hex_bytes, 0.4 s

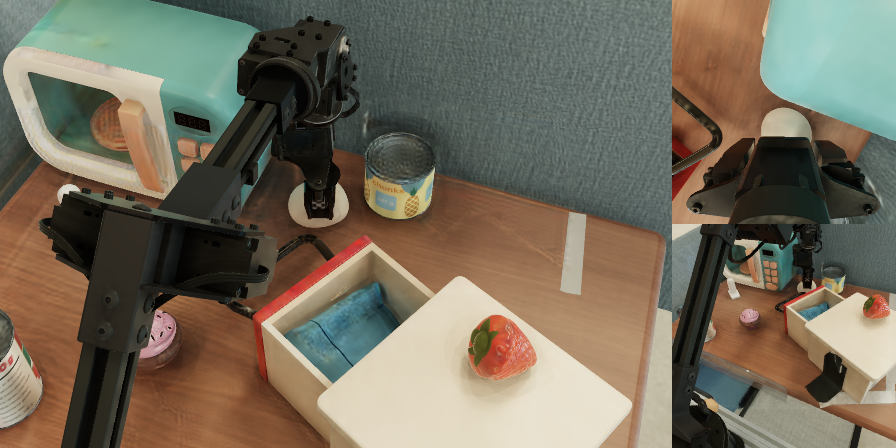R -15 551 500, -1 100 2, -2 -2 100, 48. Camera 596, 0 77 64, 100 0 0

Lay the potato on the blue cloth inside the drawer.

8077F989B800800800000
